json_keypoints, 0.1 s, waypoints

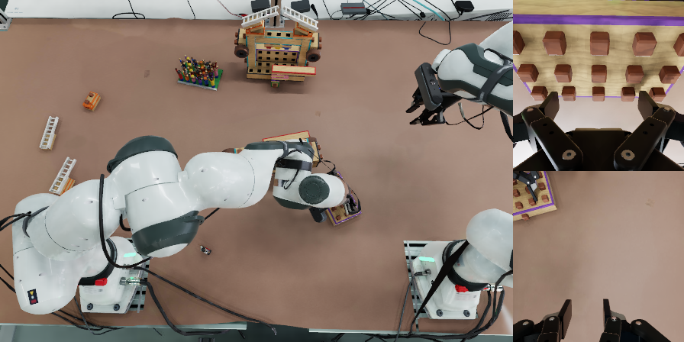R 420 -409 207, -2 23 -97, 99 13 1, 38. L 222 -237 42, 21 -48 -85, 91 42 0, 88. Camera -49 58 1044, 33 1 -95, 1 -100 -1
{"right": {"points": [422.0, -436.4, 323.4, 391.2, -412.3, 206.3, 448.9, -405.0, 207.1]}, "left": {"points": [196.3, -180.1, 144.4, 271.2, -214.9, 42.0, 172.9, -259.8, 42.3]}}

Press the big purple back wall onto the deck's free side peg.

{"right": {"points": [422.7, -436.8, 323.0, 391.8, -412.4, 206.0, 449.3, -404.9, 206.7]}, "left": {"points": [191.1, -166.5, 188.7, 266.1, -201.0, 86.1, 167.5, -246.1, 86.5]}}
